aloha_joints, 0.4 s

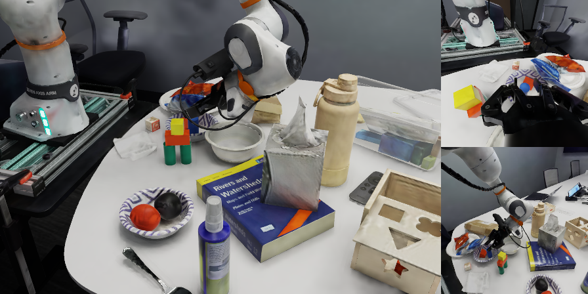R joints 22 34 -18 -118 26 94 2, 333 114 90, -80 25 -55, 29 96 3, 48. Camera 689 -820 577, -24 82 -52, 96 28 0
[0.393, 0.586, -0.308, -2.057, 0.462, 1.632, 0.031, 0.55]

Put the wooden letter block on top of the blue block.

[0.492, 0.156, -0.317, -2.385, 0.209, 1.716, -0.055, 0.70]
